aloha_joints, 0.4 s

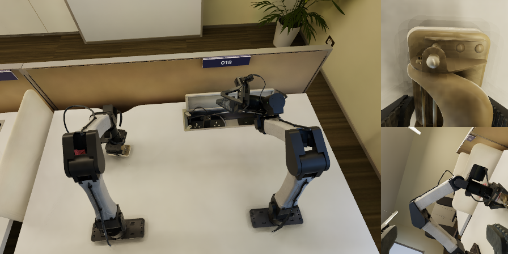R joints 4 102 57 77 -75 102, 376 -118 316, 14 98 13, 34 8 -94, 74. L joints 4 113 75 -52 0 -78, 352 332 25, 0 0 -100, 99 -16 0, 52. Camera -153 32 969, 53 -3 -84, -8 -100 -1
[0.061, 1.973, 1.312, -0.908, 0.004, -1.353, 0.64, 0.071, 1.779, 0.992, 1.351, -1.315, 1.785, 0.91]

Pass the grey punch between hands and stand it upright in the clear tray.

[0.058, 1.989, 1.308, -0.909, 0.005, -1.357, 0.13, 0.071, 1.779, 0.992, 1.351, -1.315, 1.785, 0.92]
